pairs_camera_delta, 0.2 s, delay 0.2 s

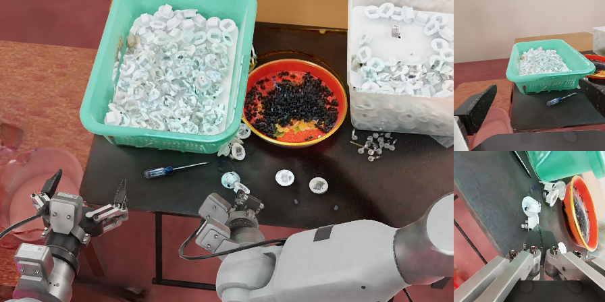R 27 77 1235, 2 -38 92, 51 -79 -34, 1. L -215 38 1070, 16 -67 72, 99 14 -9, 100. Camera 1095, 0 -53 -85

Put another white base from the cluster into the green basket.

R: position x=-1 y=-14 z=-22 rotation rx=+0.0 ry=-0.1 rz=-0.1 grip=-1
